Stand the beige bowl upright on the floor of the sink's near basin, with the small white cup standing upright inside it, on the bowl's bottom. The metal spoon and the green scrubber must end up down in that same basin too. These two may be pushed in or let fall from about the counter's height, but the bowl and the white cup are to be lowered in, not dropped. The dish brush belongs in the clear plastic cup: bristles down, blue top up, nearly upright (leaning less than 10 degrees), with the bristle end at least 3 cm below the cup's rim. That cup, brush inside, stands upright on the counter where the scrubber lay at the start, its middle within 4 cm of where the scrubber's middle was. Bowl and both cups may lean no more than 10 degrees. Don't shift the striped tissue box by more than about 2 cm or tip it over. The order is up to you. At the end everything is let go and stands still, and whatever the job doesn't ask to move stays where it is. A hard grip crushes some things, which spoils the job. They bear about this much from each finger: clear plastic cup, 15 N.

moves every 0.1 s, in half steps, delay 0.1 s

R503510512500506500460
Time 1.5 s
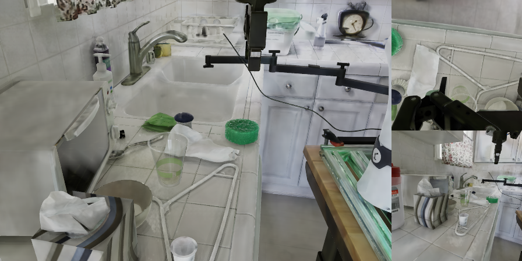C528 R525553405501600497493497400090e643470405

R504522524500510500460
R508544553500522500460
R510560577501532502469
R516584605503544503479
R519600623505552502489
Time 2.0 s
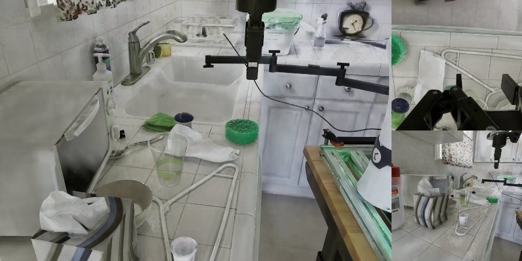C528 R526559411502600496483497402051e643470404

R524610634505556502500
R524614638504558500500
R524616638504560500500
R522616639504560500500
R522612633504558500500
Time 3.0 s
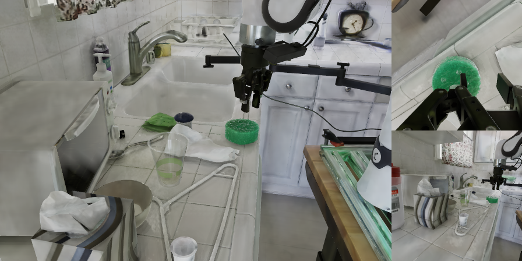C528 R535597455499600498426498432045e621465406

R499528547504518498500
R497516537504514498500
R495508528502510499500
R495502522503506501500
R495498518
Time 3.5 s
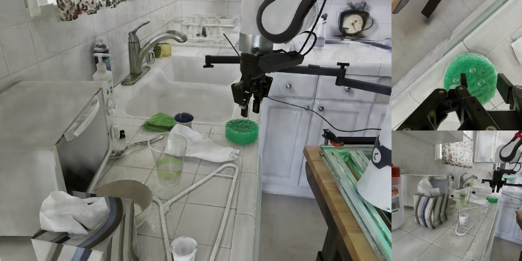C528 R536603461500600499421499439045e614465410

R496498515
R497496512
R497496512
R499498512
R498498510
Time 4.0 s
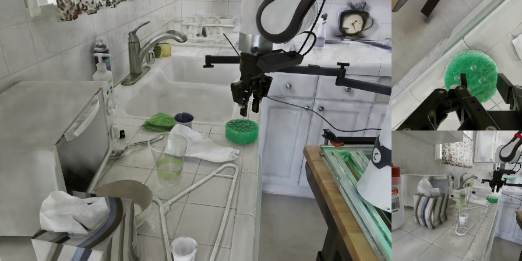C528 R535602462499600499420499440045e614465410

R500500504
hold
hold
hold
hold
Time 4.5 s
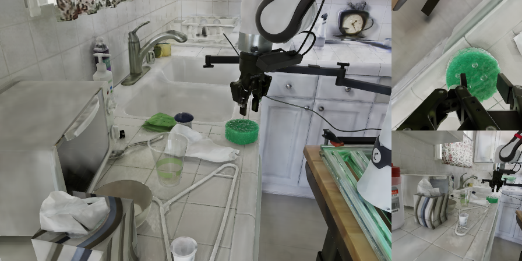C528 R535602463500600500420500440045e613465410

hold
R511510484
R522522471
R543546444
R557566422
R551586427
R536598443
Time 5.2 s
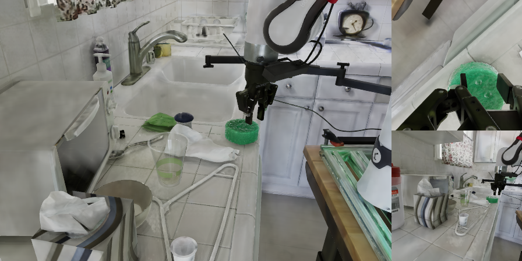C528 R540609457500600500420500441045e612465411

R509582481
R484566509
R463542536
R448524556
R442512567
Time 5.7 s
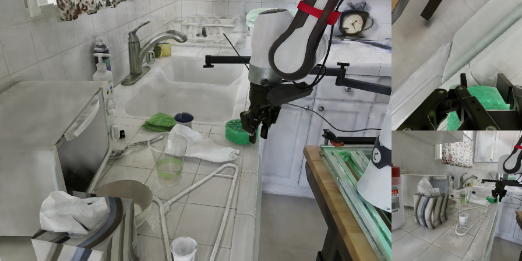C528 R541621457500600501419500442045e601466416

R440506572
R443506569
R445506568496496495500
R447506567496496495500
R447506567494496496500
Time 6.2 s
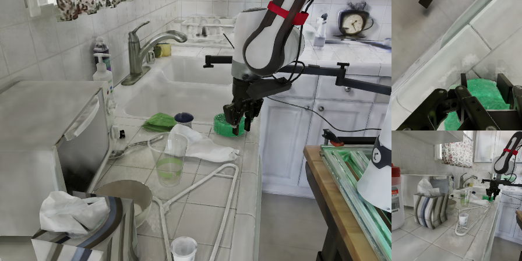C528 R530621471499600503419501442045e590470421

R449506567494496496500
R449506568492496497500
R448506569492496497500
R447506567492496497500
R450506559493496499500
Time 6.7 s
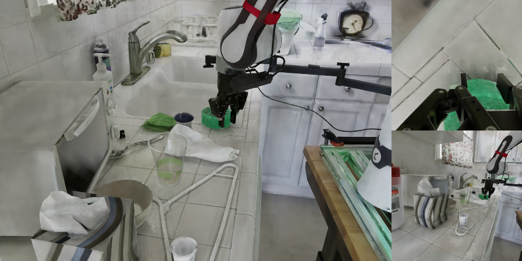C528 R521621483500600503419501442045e582474425

R453506552493496499500
R462504537493496499500
R469504525493496499500
R480502509491496500500
R488500499491496500500
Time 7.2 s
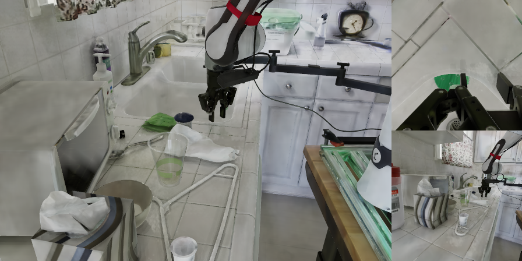C528 R514622494500600504419502442045e576478430

R494500492491496500500
R497498488491496500500
R499498487492496501500
R499496487492496501500
R498496490494496501500
